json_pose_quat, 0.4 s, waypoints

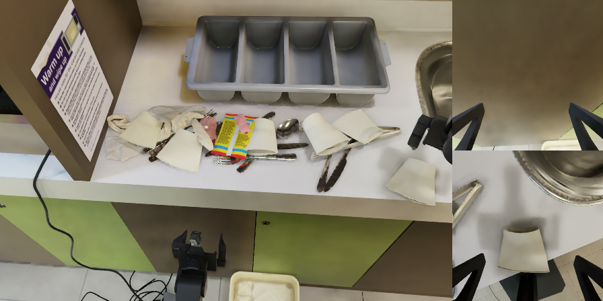R 447 -302 989, 22 -11 -97, -45 -89 -1, 99. L 368 219 643, 93 -4 -37, -4 -100 0, 99. Camera -15 80 1650, 56 8 -83, 9 -100 -4
{"right": {"position": [0.447, -0.302, 0.989], "rotation": [0.025, 0.965, -0.230, 0.122], "gripper": 0.099}, "left": {"position": [0.368, 0.219, 0.643], "rotation": [0.013, 0.826, -0.014, 0.563], "gripper": 0.099}}

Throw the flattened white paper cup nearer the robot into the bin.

{"right": {"position": [0.450, -0.297, 0.975], "rotation": [0.028, 0.965, -0.229, 0.126]}, "left": {"position": [0.369, 0.219, 0.645]}}
